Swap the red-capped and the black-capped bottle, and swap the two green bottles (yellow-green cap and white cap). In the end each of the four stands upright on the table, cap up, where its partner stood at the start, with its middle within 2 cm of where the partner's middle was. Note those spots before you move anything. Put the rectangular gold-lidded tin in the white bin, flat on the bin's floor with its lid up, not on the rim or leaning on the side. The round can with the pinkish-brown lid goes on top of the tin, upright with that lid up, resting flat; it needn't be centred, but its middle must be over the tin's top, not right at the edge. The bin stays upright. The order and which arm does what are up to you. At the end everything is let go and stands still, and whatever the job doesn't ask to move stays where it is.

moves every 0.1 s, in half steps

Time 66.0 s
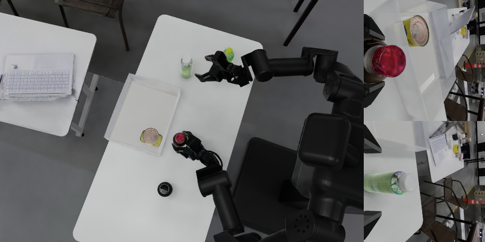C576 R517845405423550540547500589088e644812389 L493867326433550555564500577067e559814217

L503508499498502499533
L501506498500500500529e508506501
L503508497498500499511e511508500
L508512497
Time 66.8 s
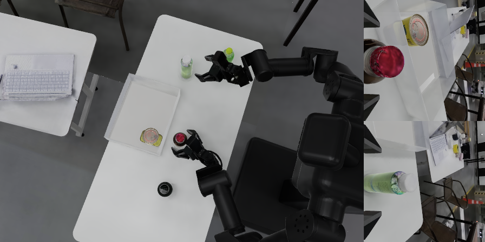C576 R517845405423550540547500589088e644812389 L493867326433550556564500577098e560815217

L503506497
L503506497
L503506497
L503506497
L503504497
L503504499
L501504496
L501506496
L501506496
L501506496
L501504496
L501504496
L501504498
L501504498
L503504499
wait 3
L522488483
L541470467
L556452451
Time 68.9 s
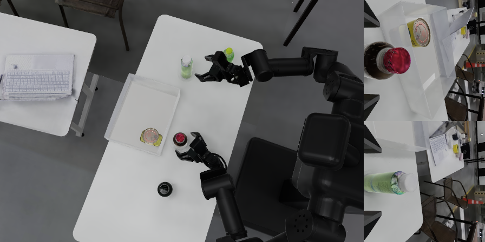C576 R517845405423550540547500588088e644812389 L498865323433550555564500577098e561814213

L562440447
L552440456
L539442466
L520464482
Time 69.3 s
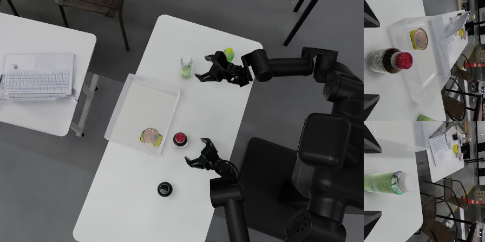C576 R517845405423550540547500588088e644812389 L509852313434550555564500577098e563810200

L505488493
hold
hold
hold
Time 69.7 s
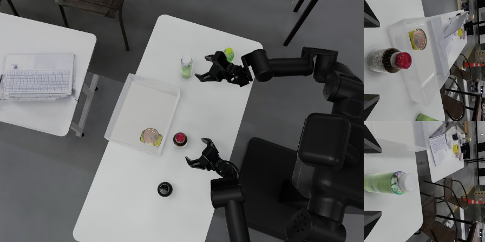C576 R517845405423550540547500588088e644812389 L509851313434550556564500577098e563809199

hold
hold
hold
hold
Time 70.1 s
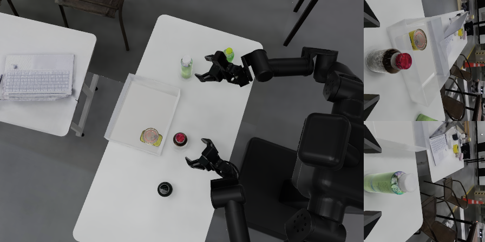C576 R517845405423550540547500588088e644812389 L509852313434550555564500577098e563809199

hold
hold
hold
hold
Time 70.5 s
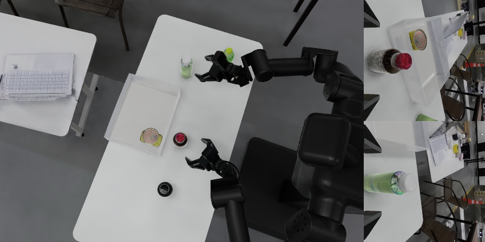C576 R517845405423550540547500588088e644812389 L509852313434550555564500577098e563809199

done
